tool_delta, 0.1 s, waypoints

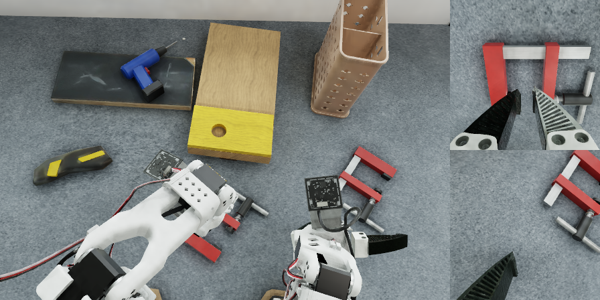R 172 502 120, 21 81 55, 96 -27 4, 110. L 9 510 134, 2 100 1, 55 -2 84, 9. Camera 560, 5 91 42, 100 -5 0

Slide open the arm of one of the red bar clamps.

L500499505500500500499
